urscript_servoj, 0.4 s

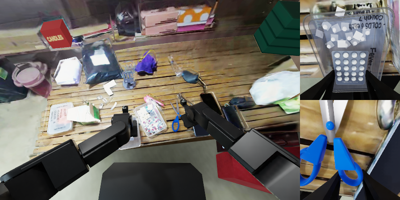R joints -17 21 43 -67 -30 -5 69, 472 -190 15, 0 -1 -100, 40 -92 1, 36. L joints 14 -19 -57 86 38 55 -71, 405 126 51, 0 1 -100, 10 -100 -1, 54. Torso joints 122. Base. Camera 219 21 700, 51 0 -86, 1 -100 1
servoj([-0.2991, 0.3612, 0.7570, -1.1705, -0.5313, -0.0928, 1.1976]) # right
rq_move(164) # right
servoj([0.2398, -0.3331, -0.9922, 1.5005, 0.6665, 0.9675, -1.2317]) # left
rq_move(118) # left
set_torso([0.122])
set_base([0.000, 0.000, 0.0000])

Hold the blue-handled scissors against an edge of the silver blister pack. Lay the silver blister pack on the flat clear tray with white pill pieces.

servoj([-0.2993, 0.3587, 0.7684, -1.1699, -0.5308, -0.0894, 1.1931]) # right
rq_move(255) # right
servoj([0.2421, -0.3331, -0.9922, 1.4979, 0.6723, 0.9632, -1.2261]) # left
rq_move(145) # left
set_base([0.000, 0.000, 0.0003])
